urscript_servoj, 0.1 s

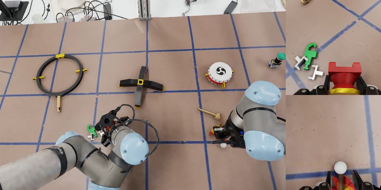R joints 77 -94 138 -121 -92 -190, 312 -318 49, -25 1 -97, 6 100 0, 38. L joints -124 -105 -134 -23 125 -78, 372 143 52, 41 42 -81, 72 -69 0, 46. Camera 188 -38 806, 40 6 -92, 0 -100 -7
servoj([1.3372, -1.6450, 2.4014, -2.1056, -1.6018, -3.3093]) # right
rq_move(145) # right
servoj([-2.1725, -1.8288, -2.3474, -0.4050, 2.1781, -1.3663]) # left
rq_move(120) # left

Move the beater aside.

servoj([1.3320, -1.6067, 2.4542, -2.1946, -1.6030, -3.3139]) # right
rq_move(144) # right
servoj([-1.9960, -1.7730, -2.1237, -0.7331, 1.8342, -1.3482]) # left
rq_move(236) # left
